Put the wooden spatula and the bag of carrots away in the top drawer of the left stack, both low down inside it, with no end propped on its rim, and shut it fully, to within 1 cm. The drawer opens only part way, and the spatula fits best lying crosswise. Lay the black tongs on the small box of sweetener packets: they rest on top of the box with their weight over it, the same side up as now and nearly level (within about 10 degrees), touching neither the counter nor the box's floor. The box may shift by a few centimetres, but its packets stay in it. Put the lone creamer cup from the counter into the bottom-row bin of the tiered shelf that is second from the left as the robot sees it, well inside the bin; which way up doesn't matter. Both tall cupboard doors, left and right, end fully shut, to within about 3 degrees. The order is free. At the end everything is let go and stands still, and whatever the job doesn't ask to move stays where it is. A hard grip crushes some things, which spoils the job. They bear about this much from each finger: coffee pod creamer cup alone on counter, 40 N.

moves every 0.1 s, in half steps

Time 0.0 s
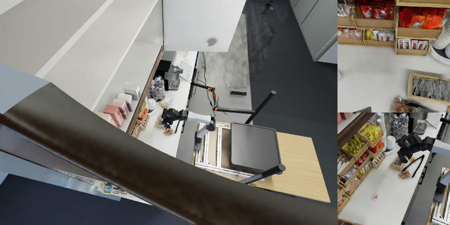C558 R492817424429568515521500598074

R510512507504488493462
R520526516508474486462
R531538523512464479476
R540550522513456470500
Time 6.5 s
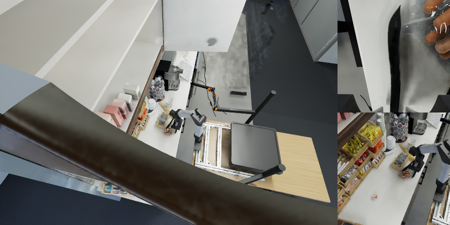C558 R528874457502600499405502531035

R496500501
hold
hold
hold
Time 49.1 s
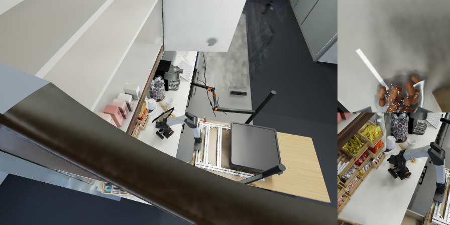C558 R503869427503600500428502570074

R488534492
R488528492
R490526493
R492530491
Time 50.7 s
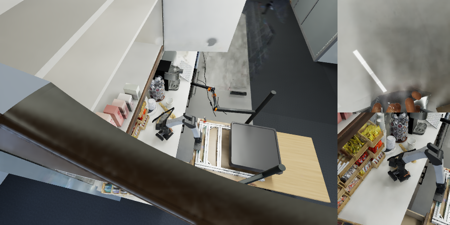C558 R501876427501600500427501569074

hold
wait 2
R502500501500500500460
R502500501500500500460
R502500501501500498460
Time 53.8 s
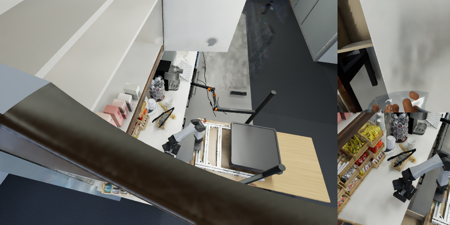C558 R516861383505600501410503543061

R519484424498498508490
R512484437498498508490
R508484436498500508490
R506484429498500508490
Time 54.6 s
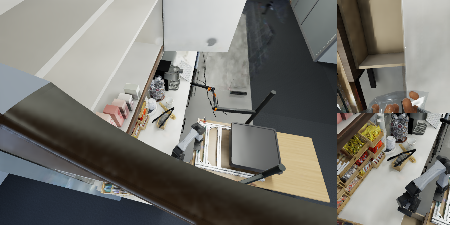C558 R524861362503600502405502532061

R511486416498498506490
R509486432496498505490
R512494437498498506490
R512502435499500504490
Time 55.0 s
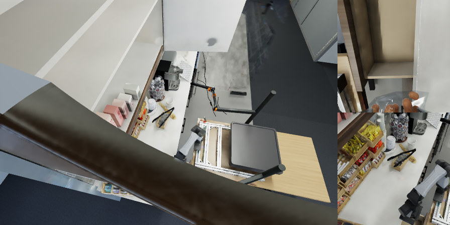C558 R527862351503600502404502527061

R514510421499498504490
R510504434
R505522447496500505490
R499538454494502507490
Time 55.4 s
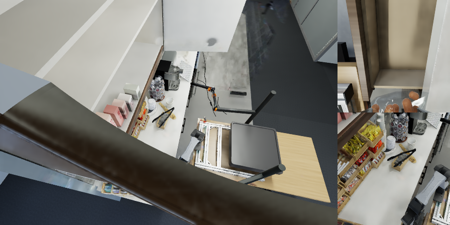C558 R530866343503600504403502523061

R498560449494502507490
R497578458494500507490
R498586470496502505490
R493588481495504505490
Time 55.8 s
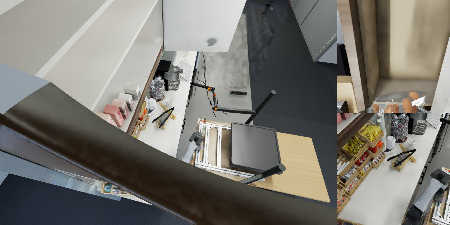C558 R532879340504600505402503522061

R487558480494504507490
R486558477491504508490
R484562477491504508490
R487580480491504508490
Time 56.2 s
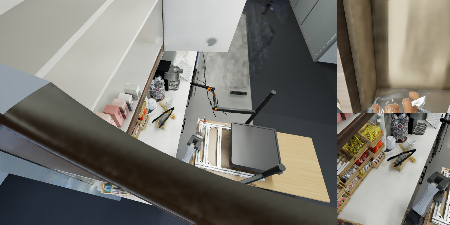C558 R531890339503600504402502522061

R489562487495504505490
R489564488494504507490
R484564485491504508490
R483574487491504508490
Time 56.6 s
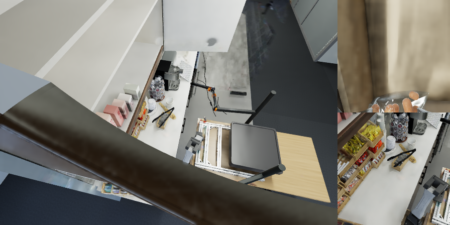C558 R532901340503600503402502522061

R484562489495504505490
R483552493495504505490
R480540490494504507490
R479536492494504507490
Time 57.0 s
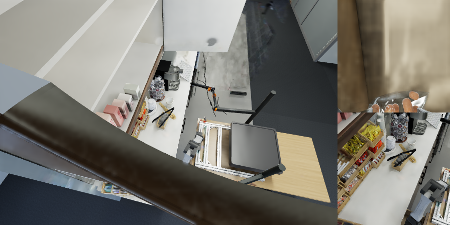C558 R532911340503600503403502522061

R480534496495504505490
R484528499496502505490
R485524500
R486520498
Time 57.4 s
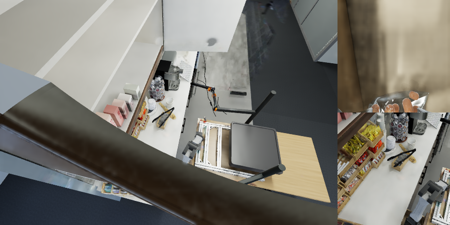C558 R531915341503600502403502523061

R484518498
R486518498
R485518500
R485512500
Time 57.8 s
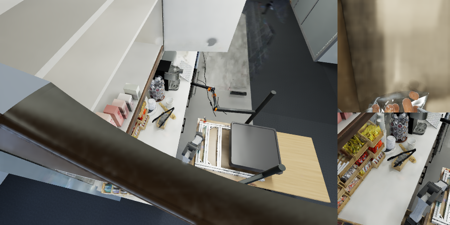C558 R531918341502600502402502522061

R486506498
R486500498
R487500496
R487500496
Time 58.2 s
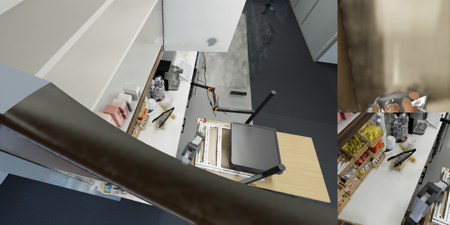C558 R531919342502600502403502522061

R487498496
R488498497
R488498497
R491498495
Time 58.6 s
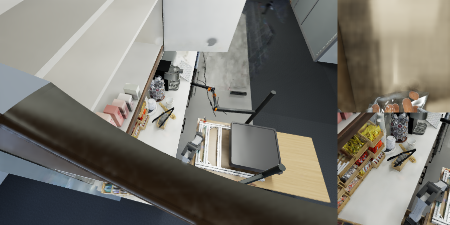C558 R530919342501600502403501523061

R493498494
R495498495
R495500495
hold
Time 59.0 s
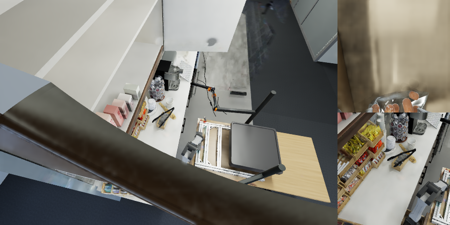C558 R530919341501600502403500523061

hold
hold
hold
R500500500500500500514
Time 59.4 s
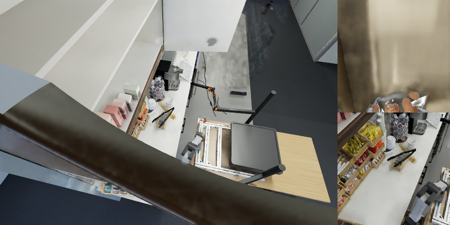C558 R529919341501600501403500523061

R502500501500500500509
R502500501500500500509
hold
hold
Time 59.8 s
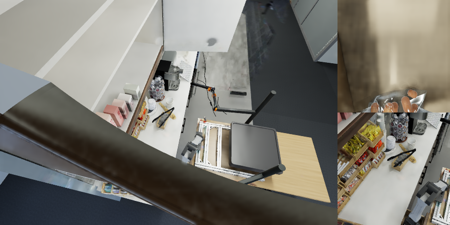C558 R529919341501600502403500523068

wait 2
R507454498
R513408498
R516364496
R514336494
R513336504499504502500
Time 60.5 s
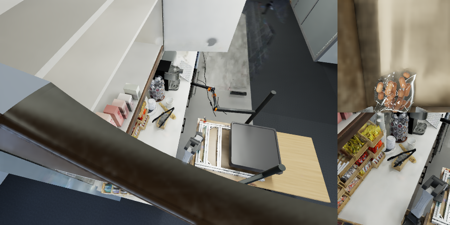C558 R529901340499600499403499523068

R515344519504508501500
R507362548504520509500
R501376571501530517500
R494390586500540523500
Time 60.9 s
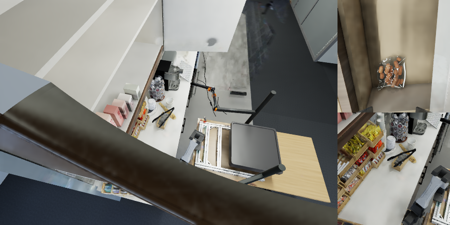C558 R529880343492600496405493531068

R489402597501546525500
R487416596501546525500
R490424595501546527500
R495436596499544527500
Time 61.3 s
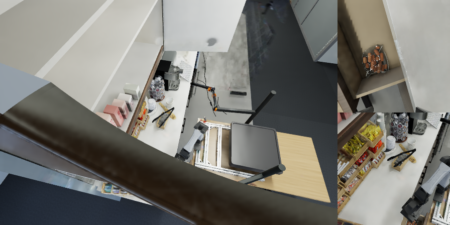C558 R525866356476597497416481551068

R497444597499544527500
R502464573501534519500
R503472576500534521500
R506478581498536522500
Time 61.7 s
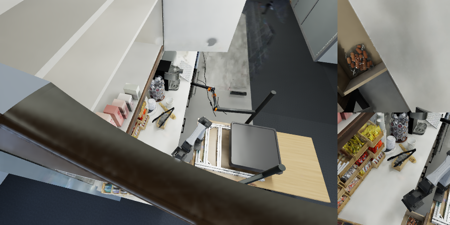C558 R524860368465593501430473566068

R507484571499528516500
R503480571496532522500
R501484575495534524500
R506492566497528518500
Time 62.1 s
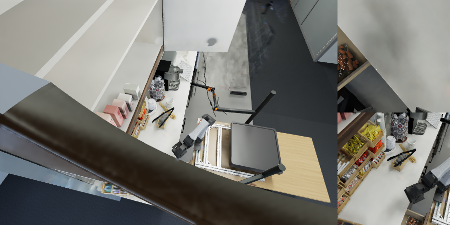C558 R525857379455589505444467576068

R504488572496530522500
R502488573495532524500
R507494564496526520500
R505490570496530522500
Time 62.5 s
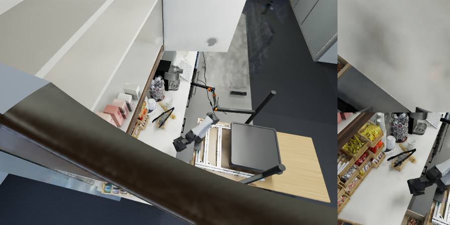C558 R525855390447584511460464584068

R502490573495532524500
R503494561496526520500
R504492568496528522500
R503492570495528524500
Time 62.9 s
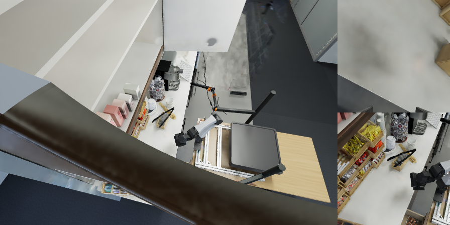C558 R525854400440578518478463590068

R503496561496524520500
R502492565498524520500
R500492566498524522500
R501496556497520518500
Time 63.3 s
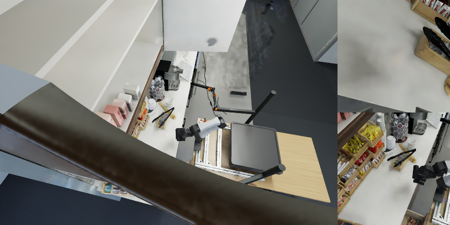C558 R526852413436571529500463593068

R500496558496520522500
R496498559493520523500
R497504547495514517500
R494504550495514519500
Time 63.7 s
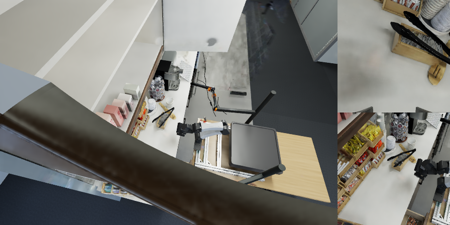C558 R527851424434565538519465592068

R488502551495514526500
R490504543494512521500
R487504546495514524500
R479504552494514527500
